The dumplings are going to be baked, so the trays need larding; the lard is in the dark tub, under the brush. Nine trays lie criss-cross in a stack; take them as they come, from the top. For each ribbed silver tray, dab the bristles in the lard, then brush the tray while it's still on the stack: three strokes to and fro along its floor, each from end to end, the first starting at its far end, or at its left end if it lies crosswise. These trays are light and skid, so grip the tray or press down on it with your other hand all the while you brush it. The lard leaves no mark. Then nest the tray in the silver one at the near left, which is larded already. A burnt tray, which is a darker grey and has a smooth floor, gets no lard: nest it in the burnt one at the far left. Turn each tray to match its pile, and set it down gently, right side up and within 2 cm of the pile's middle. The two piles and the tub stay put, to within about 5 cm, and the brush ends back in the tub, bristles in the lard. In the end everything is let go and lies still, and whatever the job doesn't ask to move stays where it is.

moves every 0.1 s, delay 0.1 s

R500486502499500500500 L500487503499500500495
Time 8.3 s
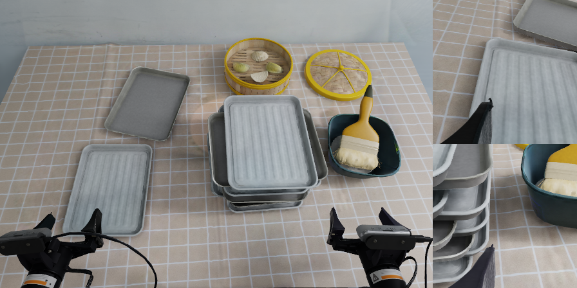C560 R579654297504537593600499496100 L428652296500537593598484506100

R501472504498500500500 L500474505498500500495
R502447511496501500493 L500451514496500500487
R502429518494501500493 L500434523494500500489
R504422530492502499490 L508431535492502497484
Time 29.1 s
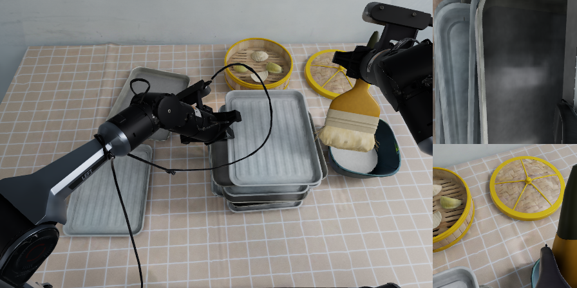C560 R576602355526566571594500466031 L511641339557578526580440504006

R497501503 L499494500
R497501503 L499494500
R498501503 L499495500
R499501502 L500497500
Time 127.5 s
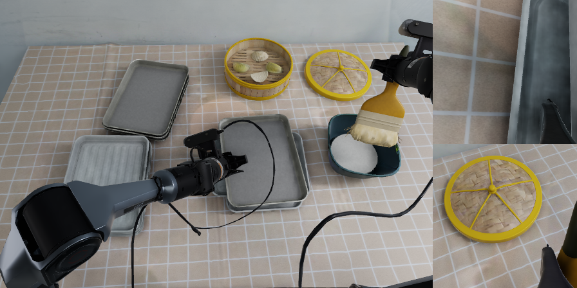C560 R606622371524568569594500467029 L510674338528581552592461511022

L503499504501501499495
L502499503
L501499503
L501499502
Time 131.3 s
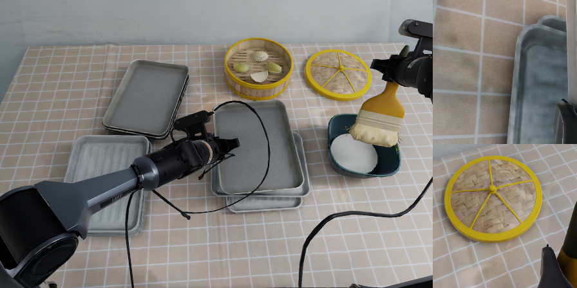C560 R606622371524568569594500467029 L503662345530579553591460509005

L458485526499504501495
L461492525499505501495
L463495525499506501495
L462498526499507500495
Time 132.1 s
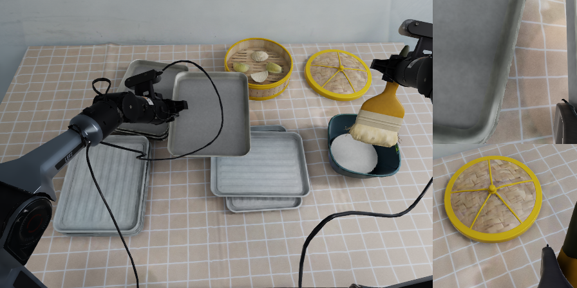C560 R606622371524568569594500467029 L474654366535579551592461497005

L442506544497514500495
L442505544497514499495
L444505543497514499495
L449508537496511498495
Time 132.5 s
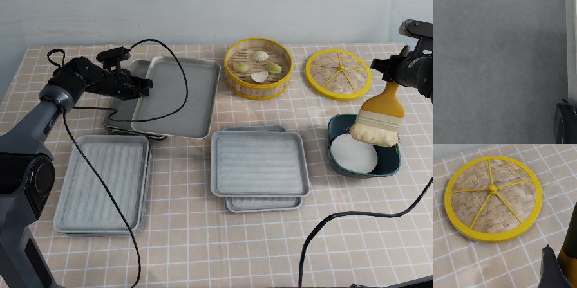C560 R606622371524568569594500467029 L452654384539579546592463486005

L453511531496509498495
L461516524496507497495
L467520519496505497495
L481527510497504496495
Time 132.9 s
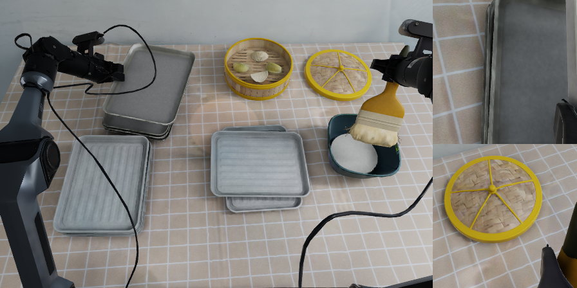C560 R606622371524568569594500467029 L434657398542579544591463480005

L492532503498504495495
L501525498498504496495
L506514498499503496495
L508508497498502496495
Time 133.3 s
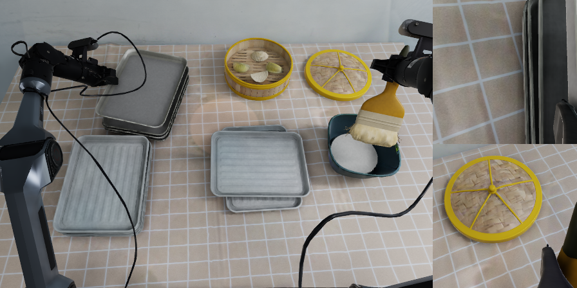C560 R606622371524568569594500467029 L428664401543579543590463478005

L508505497498501496495
L508505497498501496495
L508505496498502496495
L506504497498502496495
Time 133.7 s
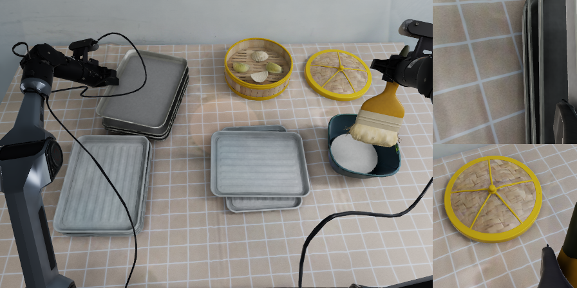C560 R606622371524568569594500467029 L428665401544579543590462478005

L505503497499501498495
L503503497
L501501498
L500496501
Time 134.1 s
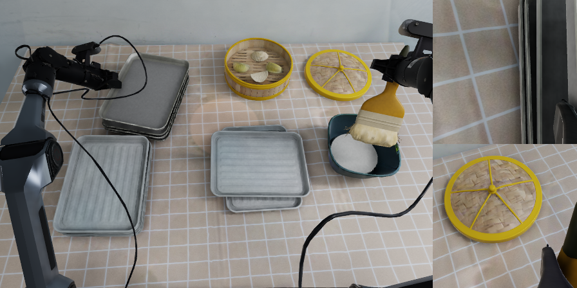C560 R606622371524568569594500467029 L430667400547579541588459478005

L500495501
L500495501
L500495501
L500498501
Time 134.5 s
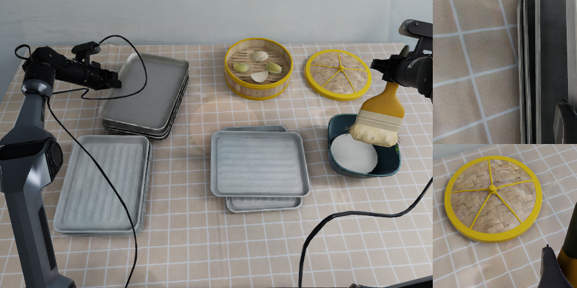C560 R606622371524568569594500467029 L430666400546578541589459478005

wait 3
L497501500
L494502500
L496505500
L496509501
L497512501
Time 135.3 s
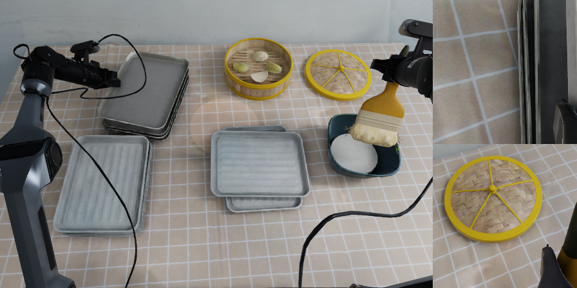C560 R606622371524568569594500467029 L429666400546578542589460477005

L498515501
L498516500
L498516499
L499513499
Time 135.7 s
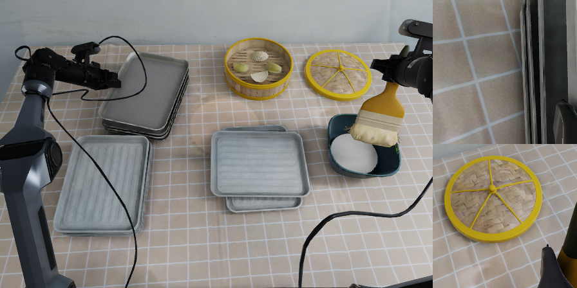C560 R606622371524568569594500467029 L429667401546578543589460477005

L499510499
L499507498498499500515
L500505498498499500515
L501505498498500500511
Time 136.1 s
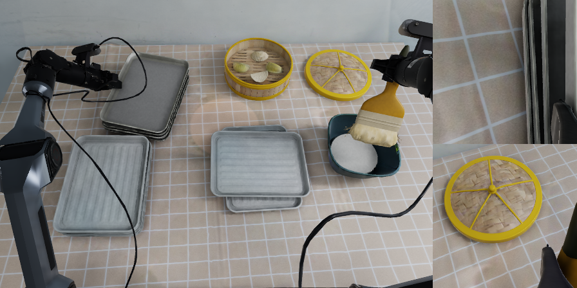C560 R606622371524568569594500467029 L429668401547577543589460477013

L500505498
L495501495
L490496491
L488486489
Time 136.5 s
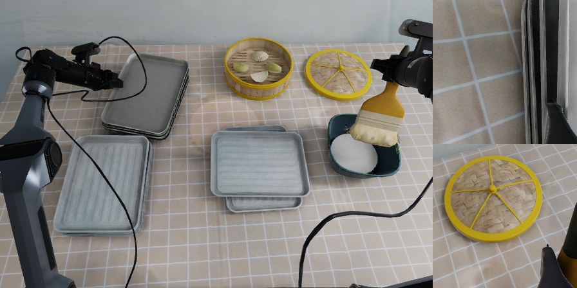C560 R606622371524568569594500467029 L429667401547577544588459477019

L487480487497500500500
L499480480498502502500
L512481475500505503500
L530485465503509507500
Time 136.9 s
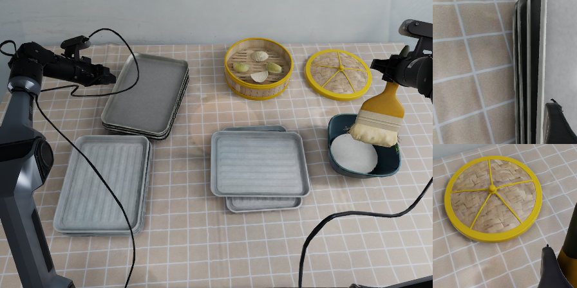C560 R606622371524568569594500467029 L427658397547577544588459478019

L544489460506512509500
L557493454509516511505
L563495451512519512505
L564499450514521513500
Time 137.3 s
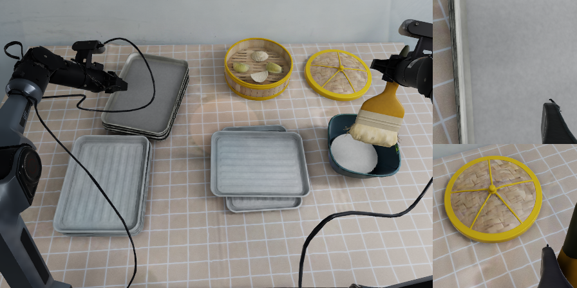C560 R606622371524568569594500467029 L442651383546577544588469463023

L565503449515522515500
L564506449516523516500
L564508448516523516500
L564509448517524516500
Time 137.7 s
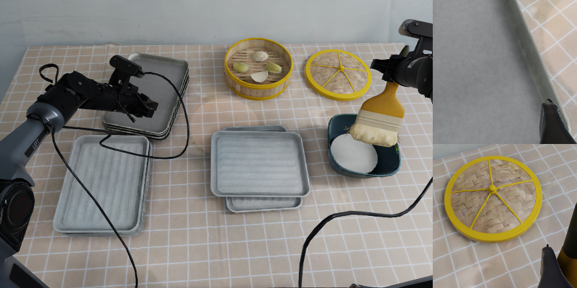C560 R606622371524568569594500467029 L465649366546575547578490438024

L563508448517524517500
L562508448517524517500
L562508448517524518500
L555509454516521516500
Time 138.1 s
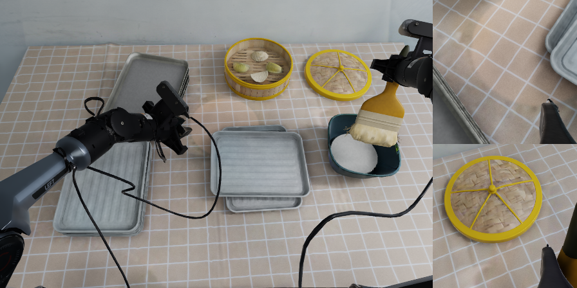C560 R606622371524568569594500467029 L488648348548573549558516420024

L549509459514518514500
L540510466512515512500
L536512469510514511500
L532514473509513510500
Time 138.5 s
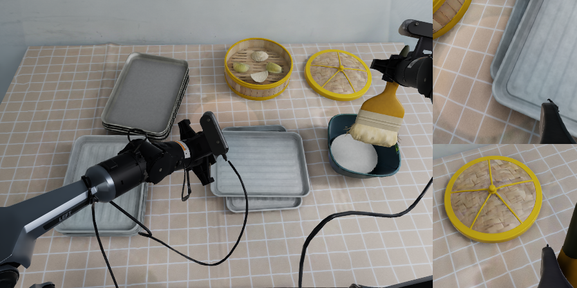C560 R606622371524568569594500467029 L505649334548572550537536414024

L531517474508512509500
L529523476508511509500
L529527476507510510500
L529530476507510510500
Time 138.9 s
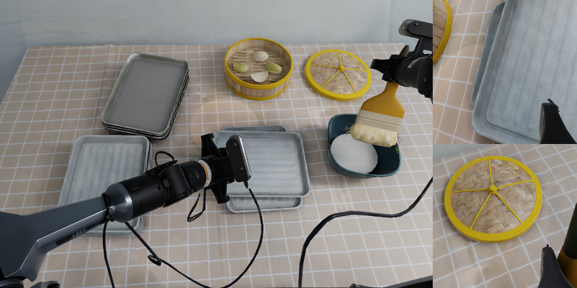C560 R606622371524568569594500467029 L515651325550570552524547415024

L529532476507510509500
L530536474507510510500
L532539472508511510500
L529537475507509510500
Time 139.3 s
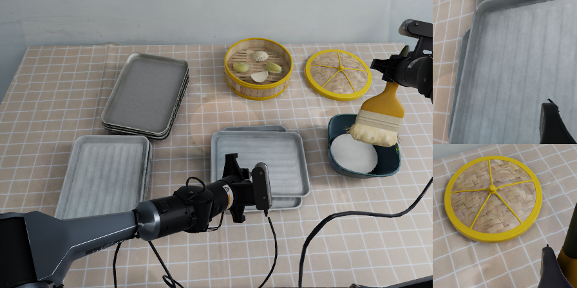C560 R606622371524568569594500467029 L526658317551569551511554416024

L525532480507507508500
L515520491505503506500
L506512499504501504500
L501507503504500503500
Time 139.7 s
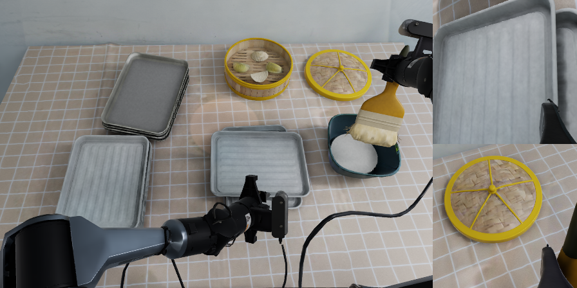C560 R606622371524568569594500467029 L534666309552570550501557418024

L500507504503500503500
L500507504503500503500
L500507503503501503500
L500506502502501503500
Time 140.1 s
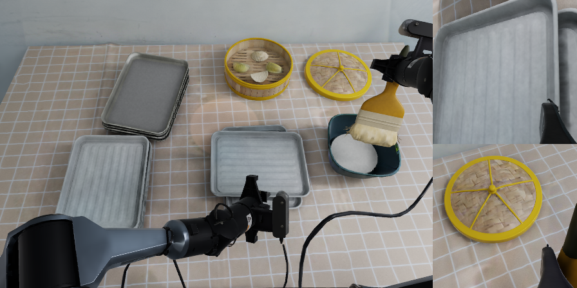C560 R606622371524568569594500467029 L534666310551569551501558419024

L500503501
hold
hold
hold
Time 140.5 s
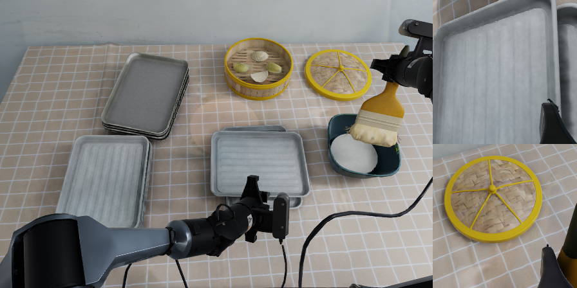C560 R606622371524568569594500467029 L534667310550570551499560420024

hold
R485501501500495500490 L504506505
R470502502500491499490 L509512509
R446503503499482499490 L512516513
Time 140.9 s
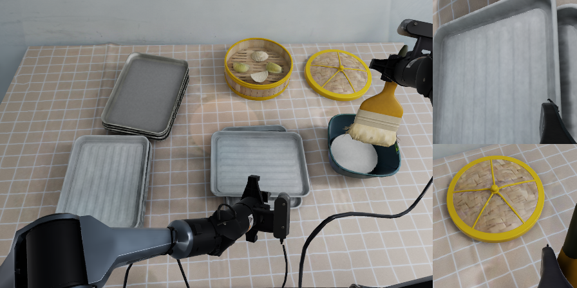C560 R604622371522568570595501469029 L535668310550570551499560420024

R430506503498476499490 L512517515
R420507501498471498490 L511514513
R417508498498469498490 L509511511
R417508495498467498490 L506506507
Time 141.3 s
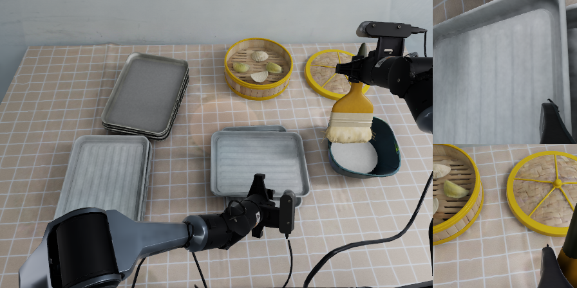C560 R581623372503569573600500496029 L539674314549570552499560420024

R418508492498466498490 L503503504
R418510487498465498490 L501500502500500499491
R418512484497464498490 L500499501500500499491
R418513480497463498490 L500499502500500499480
